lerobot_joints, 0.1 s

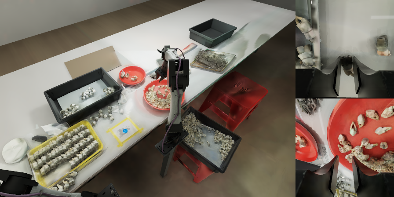R joints -38 113 95 -56 -5 53, 357 -473 100, 27 -9 -96, -96 0 -27, 28. L joints 48 118 85 -39 20 44, 317 545 23, 44 -2 -90, 0 -100 3, 23. Camera -211 120 837, 50 -42 -76, -65 -76 0
{"right_j1.pos": -38.0, "right_j2.pos": 112.9, "right_j3.pos": 94.8, "right_j4.pos": -56.4, "right_j5.pos": -5.3, "right_j6.pos": 53.4, "right_grip.pos": 32, "left_j1.pos": 47.6, "left_j2.pos": 118.4, "left_j3.pos": 84.9, "left_j4.pos": -38.9, "left_j5.pos": 20.1, "left_j6.pos": 44.3, "left_grip.pos": 27}

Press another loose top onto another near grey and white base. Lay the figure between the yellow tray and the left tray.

{"right_j1.pos": -38.4, "right_j2.pos": 117.1, "right_j3.pos": 95.9, "right_j4.pos": -63.3, "right_j5.pos": -1.6, "right_j6.pos": 55.3, "right_grip.pos": 30, "left_j1.pos": 47.6, "left_j2.pos": 118.5, "left_j3.pos": 84.5, "left_j4.pos": -38.3, "left_j5.pos": 19.1, "left_j6.pos": 44.5, "left_grip.pos": 0}
